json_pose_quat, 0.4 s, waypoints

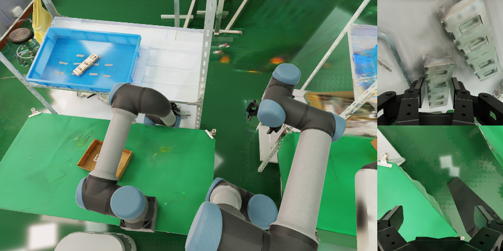R 319 -245 557, -2 -1 -100, -66 -75 3, 85. L 712 132 28, 23 -55 -80, 97 15 18, 30. Camera -158 37 1311, 51 1 -86, 6 -100 3
{"right": {"position": [0.319, -0.245, 0.557], "rotation": [0.011, 0.935, -0.354, -0.008], "gripper": 0.085}, "left": {"position": [0.712, 0.132, 0.028], "rotation": [0.286, 0.638, 0.703, -0.132], "gripper": 0.030}}

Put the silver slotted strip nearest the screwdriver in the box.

{"left": {"position": [0.712, 0.132, 0.045], "rotation": [0.287, 0.637, 0.703, -0.132], "gripper": 0.000}}
